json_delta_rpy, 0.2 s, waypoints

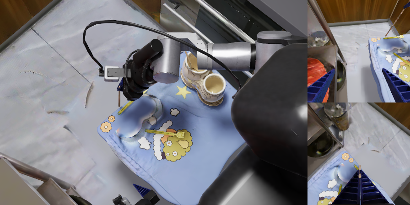R 475 -12 197, 40 42 -82, 72 -69 0, 4. L 232 223 206, 80 -11 -60, -12 -99 1, 103. Camera 126 197 1347, 20 -21 -96, -73 -69 0

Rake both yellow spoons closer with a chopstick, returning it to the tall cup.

{"right": {"position": {"x": -19.7, "y": -0.9, "z": 0.0}, "rotation": {"roll": -0.2, "pitch": 0.0, "yaw": 0.0}, "grip": 0.00}}
